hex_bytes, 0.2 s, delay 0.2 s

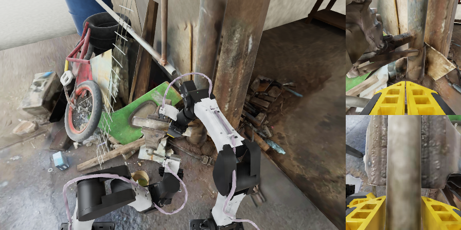R 2 610 425, -49 86 9, 23 3 97, 39. L 20 719 338, 24 14 96, 97 -1 -24, 0. Camera 1204, 1 77 63, 100 -1 0

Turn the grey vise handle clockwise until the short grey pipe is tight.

800800800800800800FFF7BD7A780B81F8087ACFFF
